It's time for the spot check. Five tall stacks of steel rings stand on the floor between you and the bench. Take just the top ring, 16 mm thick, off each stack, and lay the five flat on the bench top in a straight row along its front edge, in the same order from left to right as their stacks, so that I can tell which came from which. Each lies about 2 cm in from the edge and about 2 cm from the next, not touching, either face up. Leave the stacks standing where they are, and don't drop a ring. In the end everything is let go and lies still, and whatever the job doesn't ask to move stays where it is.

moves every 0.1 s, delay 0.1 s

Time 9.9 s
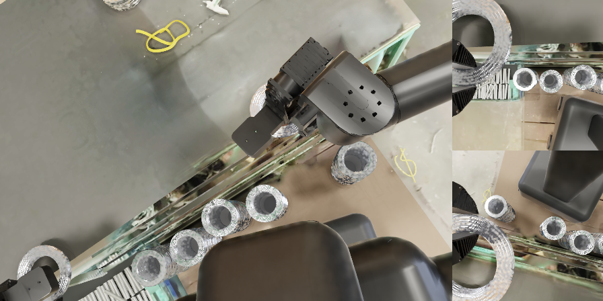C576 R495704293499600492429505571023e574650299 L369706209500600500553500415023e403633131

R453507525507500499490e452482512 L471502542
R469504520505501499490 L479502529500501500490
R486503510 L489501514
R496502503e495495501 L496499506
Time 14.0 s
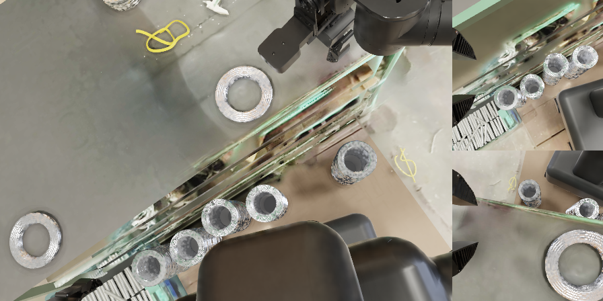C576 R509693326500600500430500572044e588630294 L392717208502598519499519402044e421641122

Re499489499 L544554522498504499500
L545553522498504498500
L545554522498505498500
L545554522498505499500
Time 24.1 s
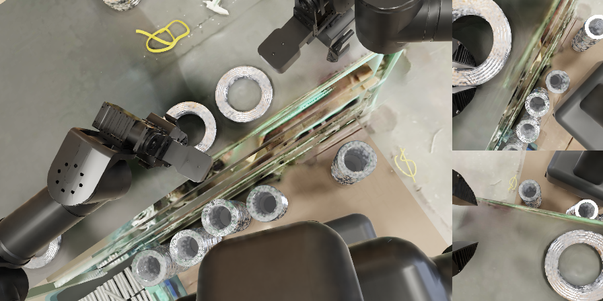C576 R509693326500600500430500572044e587624294 L434710282500600500449500414024e374654220

L497505499
L498503499
L499503499
L499502499500500500521
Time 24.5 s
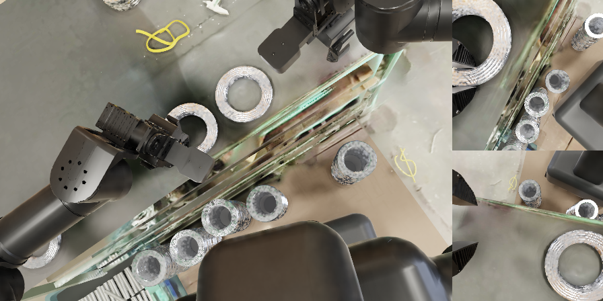C576 R509693326500600500430500572044e587624294 L434712281500600500449500414024e373651221

L499502499500500500521e498490500
L499502498499500500519e498490500
L498503496498500501508
L499503497
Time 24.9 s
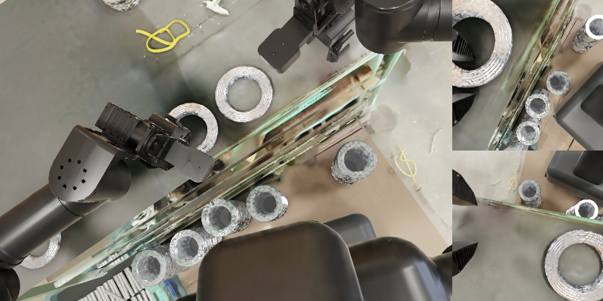C576 R509693326500600500430500572044e587624294 L434712282500600501448501414042e373649221

L501502498
hold
hold
hold
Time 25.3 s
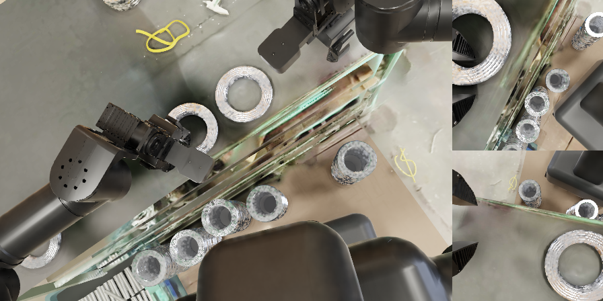C576 R509693326500600500430500572044e587624294 L434713281499600500449500414043e373649221

hold
hold
L500488500
L500476500
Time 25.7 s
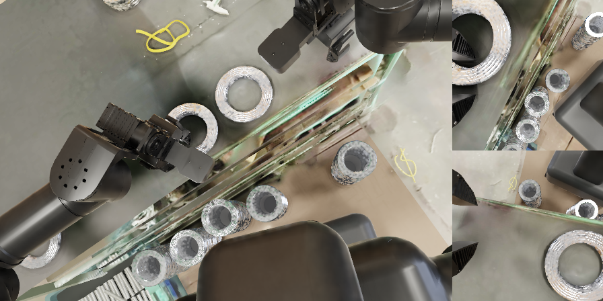C576 R509693326500600500430500572044e587624294 L434712281500600499449499414043e373649221

L508473490500500499500
L516477479500501498500
L529487461498503496500
L537494451497503495500e499495499
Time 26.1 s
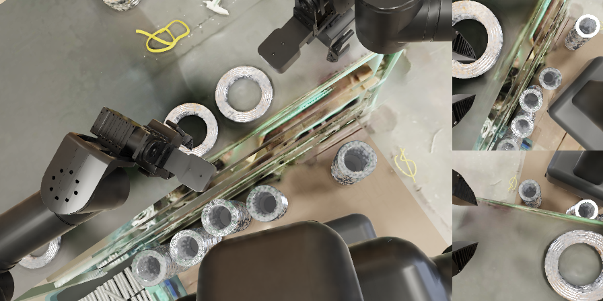C576 R509693326500600500430500572044e587624294 L439703275502600498448500415043e372646221

L537504447497503495500e500499501
L531510450498502497500
L518528459498500498500
L507544468498499499500
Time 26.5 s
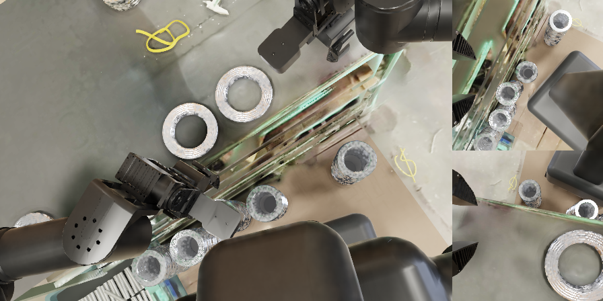C576 R509693326500600500430500572044e587624294 L452706256508600496446501416043e372647220

L494558475497495500500
L488564480498494501500
L483568481497493502500
L483569481497493502500
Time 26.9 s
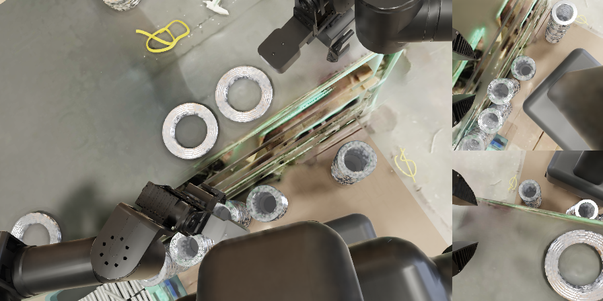C576 R509693326500600500430500572044e587624294 L450728249508600498452502412043e372655214

L482568482498493502500e503526476
L482568482498494502500e504527477
L483569481498493502500
L483568483499493502500
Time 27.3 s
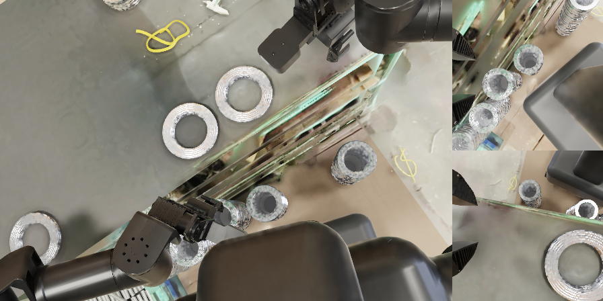C576 R509693326500600500430500572044e587624294 L443754245506600498460501408043e373664206

L483567483499493502500
L483567484498494503500
L483567484498494503500e514529490
L483568485499494502500e516530488
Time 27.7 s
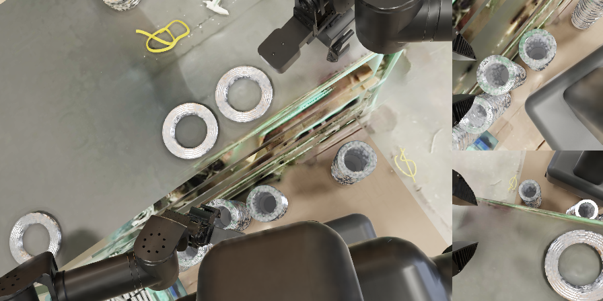C576 R509693326500600500430500572044e587624294 L437781240504600499469500405043e377673204

L482568483499493502500
L483567484500493502500
L485563487500493502500
L486558488499494502500
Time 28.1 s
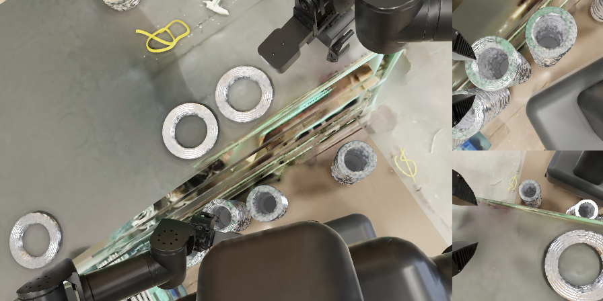C576 R509693326500600500430500572044e587624294 L431808236502600500478501402043e384684202

L492543493499496502500
L495531495499497502500e518519496
L500515498e510511494
L499506496
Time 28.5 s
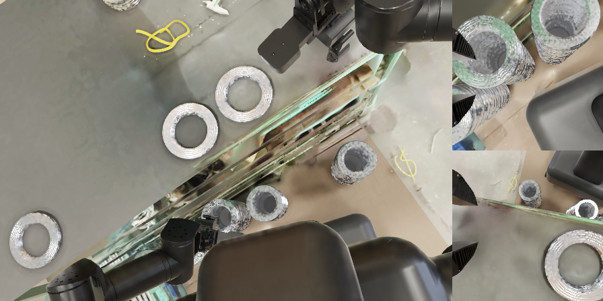C576 R509693326500600500430500572044e587624294 L428823234500600500483500401043e391692202

L499501498
hold
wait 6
L500505499
L500510498
